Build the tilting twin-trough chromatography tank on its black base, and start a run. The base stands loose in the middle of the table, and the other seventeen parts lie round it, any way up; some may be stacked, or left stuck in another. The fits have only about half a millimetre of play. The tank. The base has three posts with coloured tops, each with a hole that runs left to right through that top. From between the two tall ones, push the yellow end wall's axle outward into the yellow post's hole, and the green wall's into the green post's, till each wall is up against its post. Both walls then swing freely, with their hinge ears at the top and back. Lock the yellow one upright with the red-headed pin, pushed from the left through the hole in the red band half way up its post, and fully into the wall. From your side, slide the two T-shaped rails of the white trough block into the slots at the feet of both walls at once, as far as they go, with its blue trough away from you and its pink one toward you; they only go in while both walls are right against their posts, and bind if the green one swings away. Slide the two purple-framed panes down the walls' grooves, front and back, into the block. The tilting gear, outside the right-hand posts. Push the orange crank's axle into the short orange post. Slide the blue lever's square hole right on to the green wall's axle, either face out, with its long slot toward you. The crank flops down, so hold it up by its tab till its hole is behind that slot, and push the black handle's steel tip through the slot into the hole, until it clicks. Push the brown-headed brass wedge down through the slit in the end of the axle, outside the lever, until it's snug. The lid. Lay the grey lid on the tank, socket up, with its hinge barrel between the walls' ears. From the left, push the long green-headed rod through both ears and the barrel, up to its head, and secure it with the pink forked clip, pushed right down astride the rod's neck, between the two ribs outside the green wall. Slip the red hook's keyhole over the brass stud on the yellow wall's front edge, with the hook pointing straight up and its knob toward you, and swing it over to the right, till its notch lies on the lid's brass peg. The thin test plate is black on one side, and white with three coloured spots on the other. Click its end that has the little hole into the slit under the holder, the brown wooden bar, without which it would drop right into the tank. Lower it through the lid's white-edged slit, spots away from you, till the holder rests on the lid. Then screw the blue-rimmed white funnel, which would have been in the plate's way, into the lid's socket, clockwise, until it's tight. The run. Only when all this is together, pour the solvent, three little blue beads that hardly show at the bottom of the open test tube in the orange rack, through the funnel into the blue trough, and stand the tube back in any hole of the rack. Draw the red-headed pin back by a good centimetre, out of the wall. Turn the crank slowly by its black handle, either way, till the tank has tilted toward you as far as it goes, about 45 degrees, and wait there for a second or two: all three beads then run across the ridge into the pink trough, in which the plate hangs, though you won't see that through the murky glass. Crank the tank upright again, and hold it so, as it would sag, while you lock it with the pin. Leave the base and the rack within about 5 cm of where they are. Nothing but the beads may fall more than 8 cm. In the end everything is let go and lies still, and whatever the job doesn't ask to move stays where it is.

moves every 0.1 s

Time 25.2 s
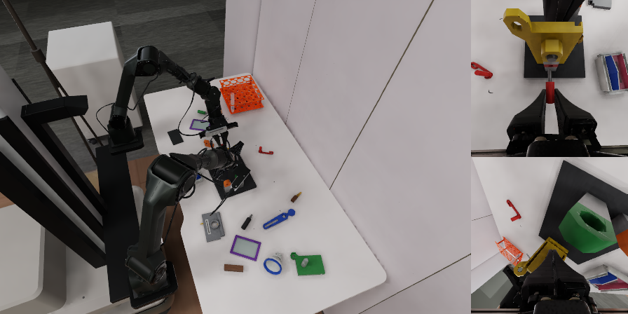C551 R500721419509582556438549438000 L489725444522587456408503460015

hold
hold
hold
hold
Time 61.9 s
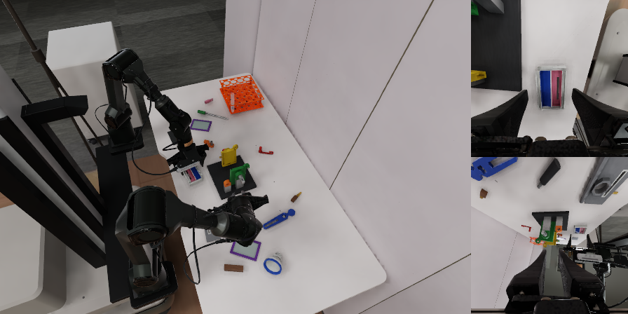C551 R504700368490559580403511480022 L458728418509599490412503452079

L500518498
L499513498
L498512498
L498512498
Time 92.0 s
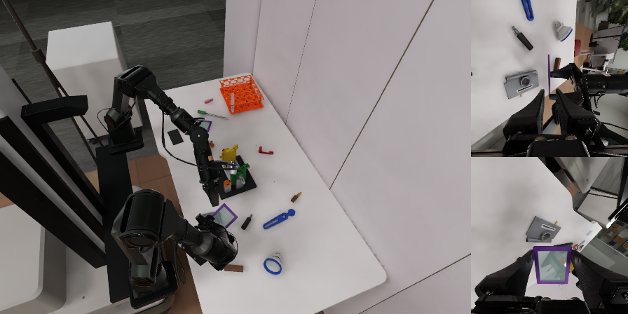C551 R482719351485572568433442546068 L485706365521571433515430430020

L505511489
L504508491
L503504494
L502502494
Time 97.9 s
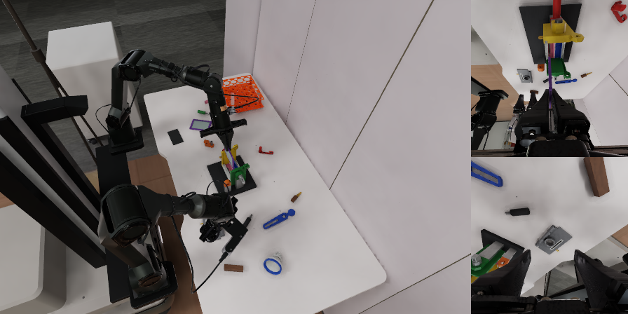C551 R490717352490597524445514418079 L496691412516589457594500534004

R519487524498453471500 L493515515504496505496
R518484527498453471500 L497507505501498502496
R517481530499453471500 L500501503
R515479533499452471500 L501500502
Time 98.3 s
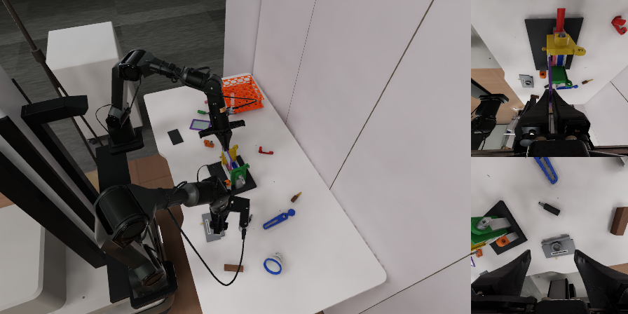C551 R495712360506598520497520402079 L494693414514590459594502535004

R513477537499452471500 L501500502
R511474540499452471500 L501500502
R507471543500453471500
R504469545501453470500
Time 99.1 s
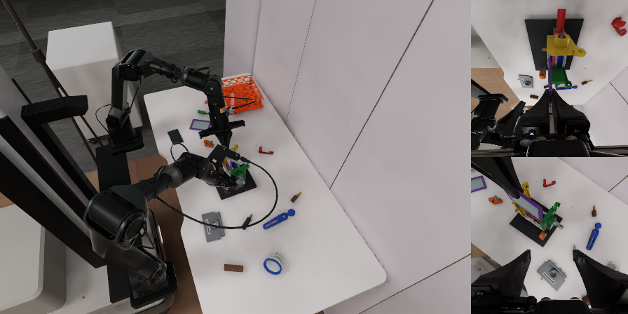C551 R494695387533587537586488451079 L494694414514590459593502536004

R491469537503468477500
R496480523503482487500
R499489512503493494500
R499492509503496497500
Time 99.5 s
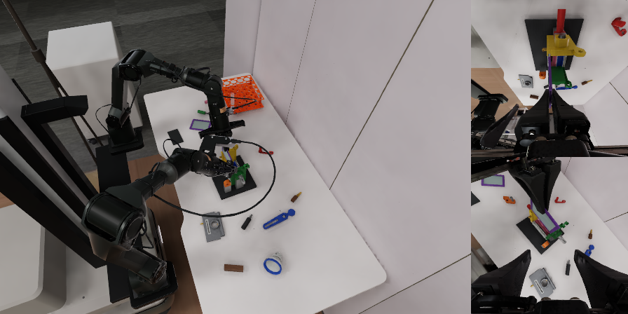C551 R492690393536582544592477468079 L494694414514590459593502536004

R499493508503497497500
R499493508504497497500
R499494507503498498500
R500496505503499499500
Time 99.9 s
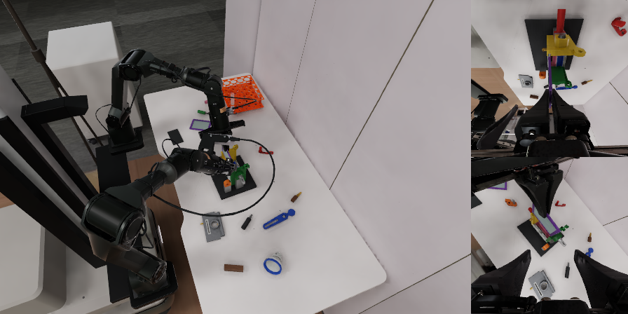C551 R492689395537581546592476469079 L494694414514590459593502536004

R500498502
hold
hold
hold
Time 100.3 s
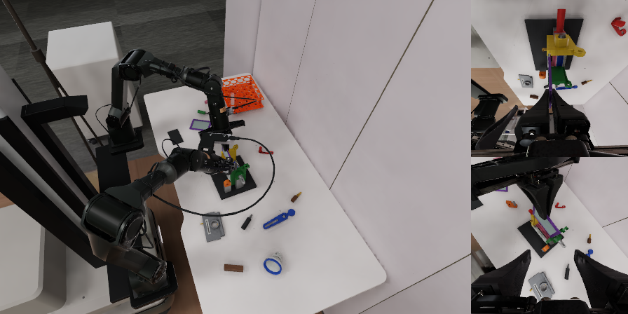C551 R492688395537580547592475470079 L494694414514590459593502536004

hold
L500501500
L500502501
L500503501
L500503500
L501504500
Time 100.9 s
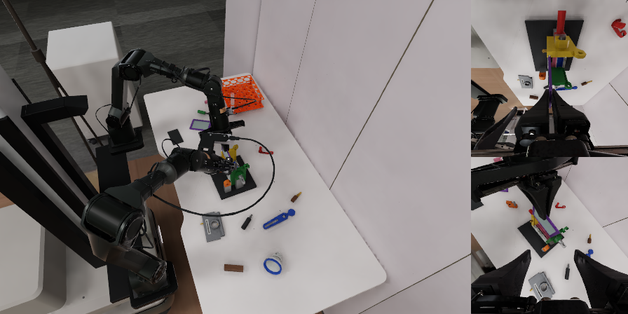C551 R491688395537580547592476470079 L494695415514590460593502537004

L501505499
L501504499
L500504499
L500503499
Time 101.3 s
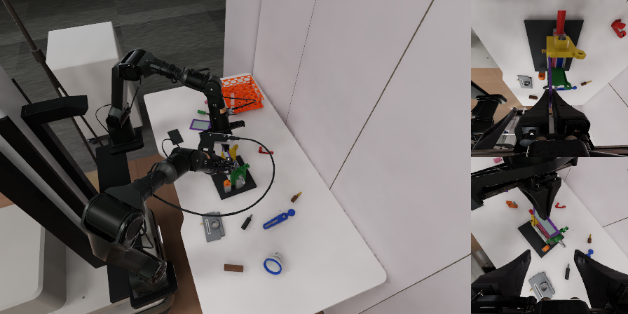C551 R491688395537580547592476470079 L494695415515590460593502537004

L500503499
L500502499
L500502499
L500502499
L500502500
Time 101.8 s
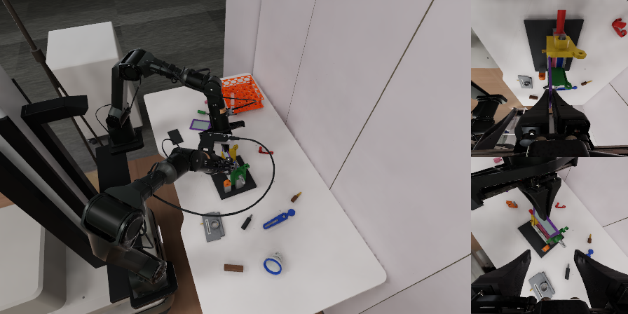C551 R491688395537580547592476470079 L494695414515590459593501536004

L500502500
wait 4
L500501498
L500501496
L501500496
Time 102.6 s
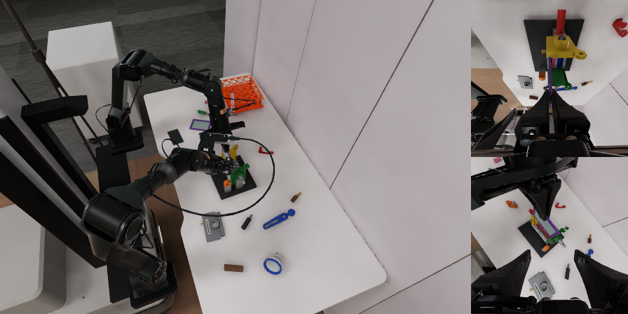C551 R491688395537580547592476470079 L494696414514590459593502536004

L501500496
L501499497499499500496
L502498497498499499496
L502498498497499498496
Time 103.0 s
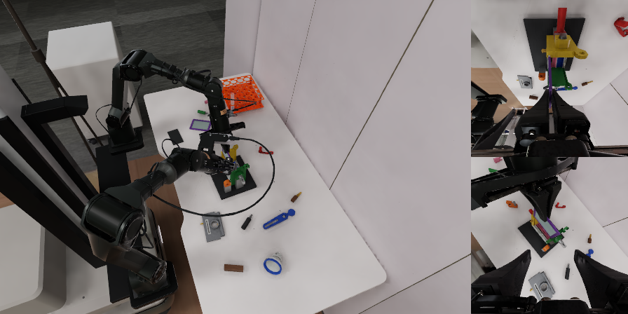C551 R491688395537580547592476470079 L495696414514590459593502537004

L501499500497500498496
L500500501496500498496
L500498501495500497496
L500497502495500497496
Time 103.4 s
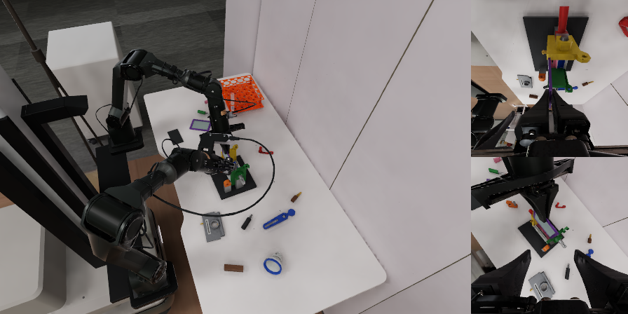C551 R491688395537580547592476470079 L494698414515588455593503537004

L499496503495500496496
L499497502497500497496
L500498502
L500497501
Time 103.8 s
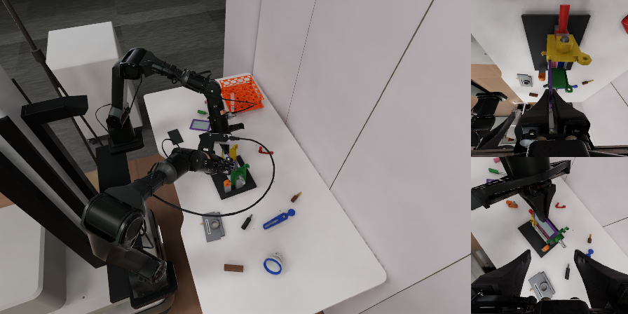C551 R491688395537580547592476470079 L494699415516586453593503537004

L500496501
L500496501
L500496501
L499496500
L499496500
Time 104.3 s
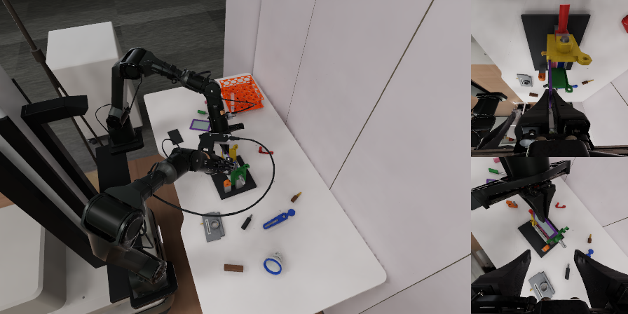C551 R491688395537580547592476470079 L494699415517586452593502537004

L500496500
L500498500
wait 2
L500502500
L500505500
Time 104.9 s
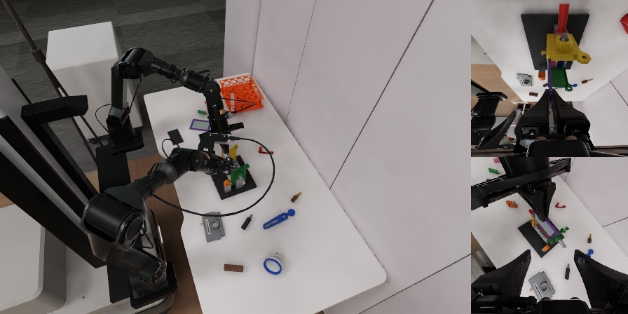C551 R491688395537580547592476470079 L494698415517586452593502537004

L499508500
L500510500
L500510500
L500511500
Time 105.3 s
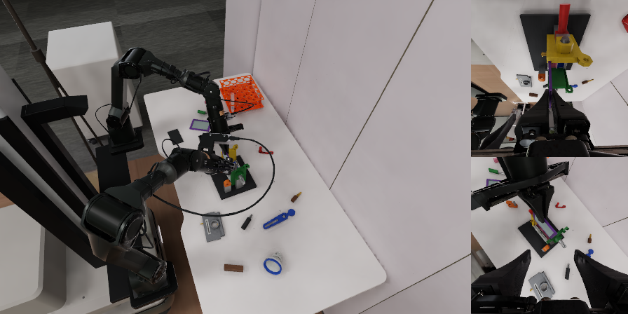C551 R491688395537580547592476470079 L494700415518586452593501537004

L500512500
L500514500
L500515500
L500516500
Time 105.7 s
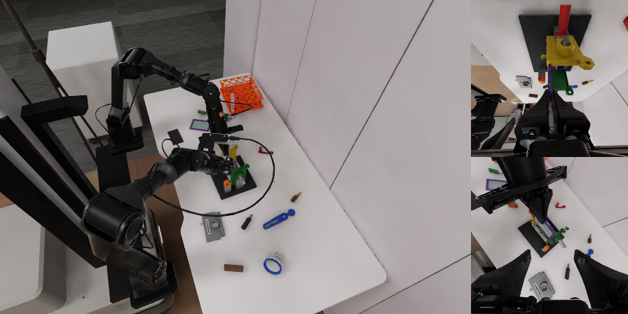C551 R491688395537580547592476470079 L494702415519586452593500537004

L501517500
L501517500
L500517500
L500516500
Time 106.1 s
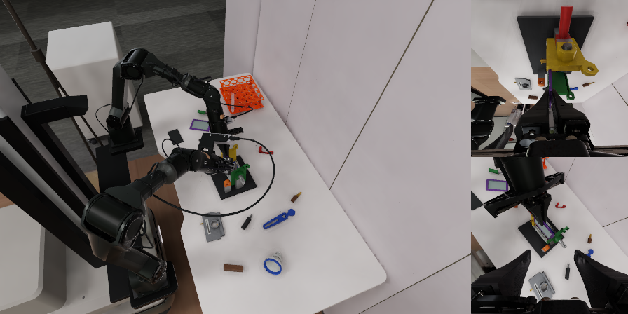C551 R491688395537580547592476470079 L494705415519586452593500537004

L500516500
L500517501
L500517500
L500517500
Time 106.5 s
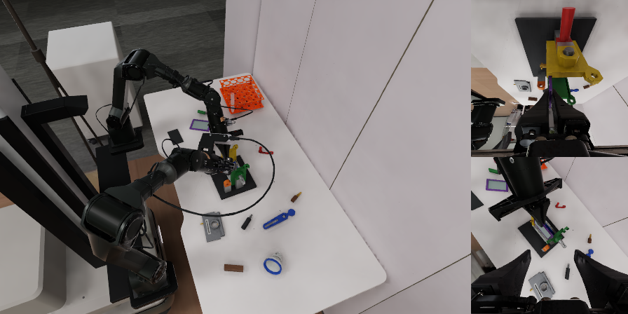C551 R491688395537580547592476470079 L494708415519586452593500537004

L500514500
L500511500
L500509500
L500508501
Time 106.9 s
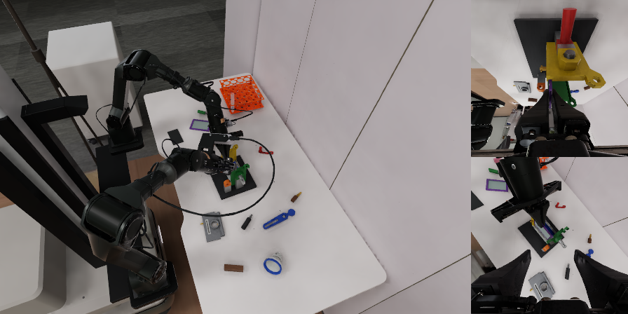C551 R491688395537580547592476470079 L494709415518586452593500537004

L500508501
L500507500
L500504500
hold
